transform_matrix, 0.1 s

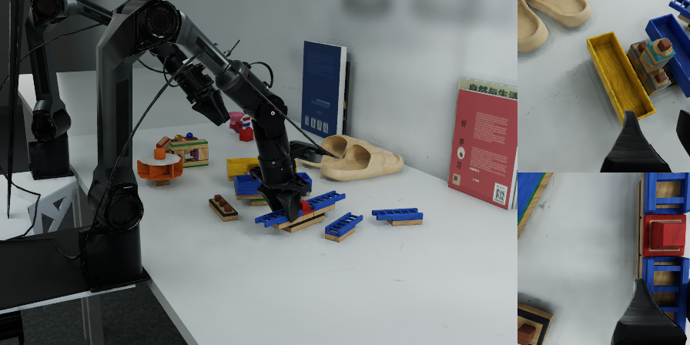R 332 -266 38, 27 6 -96, 25 -97 1, 31. L 340 51 157, 48 -47 -74, -65 -76 5, 38. Camera -200 -1169 451, 44 84 -30, 89 -46 1
right matrix: 0.929 0.254 0.268 0.332 0.248 -0.967 0.057 -0.266 0.274 0.014 -0.962 0.038; gripper: 0.031
left matrix: 0.588 -0.649 0.483 0.340 -0.455 -0.759 -0.466 0.051 0.669 0.054 -0.741 0.157; gripper: 0.038

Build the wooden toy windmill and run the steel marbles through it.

right matrix: 0.930 0.256 0.265 0.331 0.250 -0.967 0.057 -0.266 0.271 0.013 -0.963 0.038; gripper: 0.046
left matrix: 0.588 -0.648 0.483 0.340 -0.454 -0.759 -0.466 0.051 0.669 0.055 -0.741 0.157
